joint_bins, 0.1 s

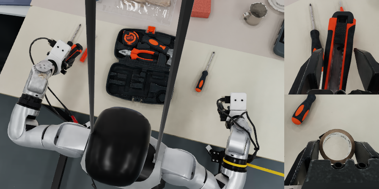R joints 12 -54 -29 -25 39 62 26, 253 -287 72, 67 16 -73, 23 -97 1, 46. L joints 2 65 17 -14 -38 50 -26, 292 300 85, 70 -13 -70, -34 -92 -17, 37. Camera -43 -55 991, 27 7 -96, 23 -97 0

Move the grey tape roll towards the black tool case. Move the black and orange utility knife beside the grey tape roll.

124 133 132 115 132 138 119 101 124 126 123 118 126 134 132 68
